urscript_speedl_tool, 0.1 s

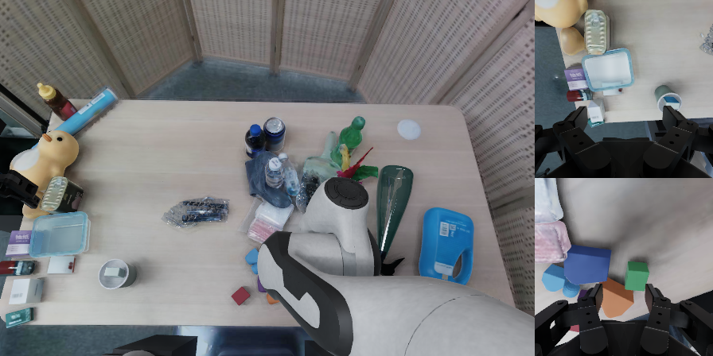R 91 770 73, -12 96 -25, 88 -1 -47, 49. L -467 574 171, -1 98 -17, 100 0 -6, 85. Camera 854, 2 93 36, 100 -2 0

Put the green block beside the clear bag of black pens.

speedl(in_tool([0.000, 0.013, 0.001, 0.04, 0.00, 0.05]), a=5) # right
rq_move(109) # right
speedl(in_tool([0.000, 0.000, 0.000, 0.00, 0.00, 0.00]), a=5) # left
rq_move(0) # left
